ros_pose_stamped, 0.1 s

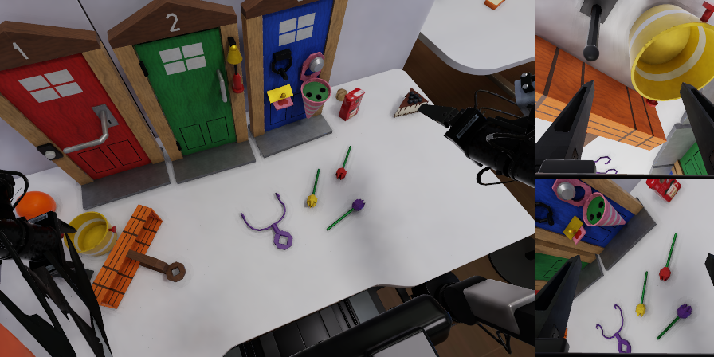R 281 -321 272, 87 2 -49, -34 -70 -63, 93. L 349 376 98, 15 -11 -98, 99 7 14, 70. Camera 66 70 677, 46 -16 -88, -34 -94 0
right_pose: {position: {x: 0.2813, y: -0.3212, z: 0.2722}, orientation: {x: -0.797, y: 0.332, z: -0.462, w: 0.202}}
right_gripper: {position: 0.0930}
left_pose: {position: {x: 0.3494, y: 0.3759, z: 0.0982}, orientation: {x: 0.682, y: 0.726, z: 0.013, w: 0.092}}
left_gripper: {position: 0.0697}

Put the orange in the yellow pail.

right_gripper: {position: 0.0936}
left_pose: {position: {x: 0.3586, y: 0.3868, z: 0.1135}, orientation: {x: 0.750, y: 0.651, z: 0.103, w: 0.063}}
left_gripper: {position: 0.0932}
